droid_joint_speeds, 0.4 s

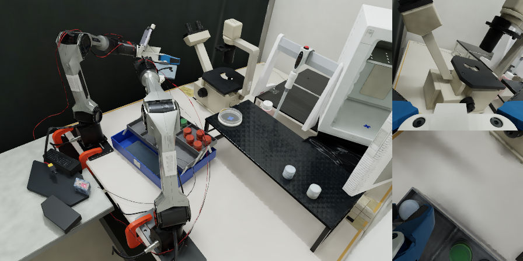R joints 66 121 -111 -23 60 170, 275 193 110, 38 32 -87, 70 -72 4, 40. L joints 35 90 -55 -90 60 -128, 457 306 218, 86 -48 -16, -38 -83 42, 59. Camera -255 -626 849, 50 54 -67, 77 -63 7

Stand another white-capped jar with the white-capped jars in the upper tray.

[-0.13, -0.39, 0.28, 0.06, -0.02, -0.06, 0.72, 0.00, 0.00, 0.00, 0.00, 0.00, 0.00, 0.58]
